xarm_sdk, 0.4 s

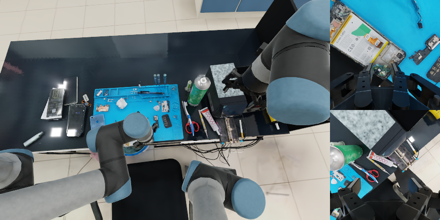R 320 -398 289, -4 0 -100, -67 -74 3, 85. L 243 -62 32, 0 -1 -100, 67 -75 1, 32. Camera 138 -138 755, 31 -2 -95, -7 -100 0
right.set_servo_cartesian([319.7, -398.4, 289.5, 178.6, 1.5, -42.3])
right.set_gripper_position(849)
left.set_servo_cartesian([242.5, -62.1, 32.2, 179.6, 0.5, 41.7])
left.set_gripper_position(322)

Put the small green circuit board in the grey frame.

left.set_servo_cartesian([242.5, -61.8, 28.3, 180.0, 0.1, 41.7])
left.set_gripper_position(462)
